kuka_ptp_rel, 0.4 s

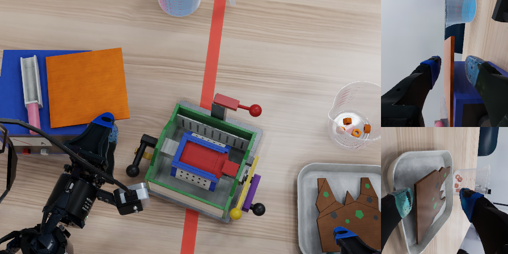R joints -16 52 -49 72 -35 -39 3, 206 -204 55, 83 35 -44, 47 0 88, 52. L joints -2 -24 42 60 60 40 10, 329 132 101, 97 -23 -8, -9 -2 -100, 29. Camera 57 -20 913, 33 4 -94, 13 -99 0

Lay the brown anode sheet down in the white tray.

R: PTP_REL {A1 -8.81, A2 1.70, A3 9.38, A4 6.77, A5 -3.08, A6 2.30, A7 -0.55}
R: GRIP(52.5)
L: PTP_REL {A1 -0.63, A2 3.07, A3 -5.09, A4 -2.61, A5 2.29, A6 -1.23, A7 -4.12}
L: GRIP(0.0)
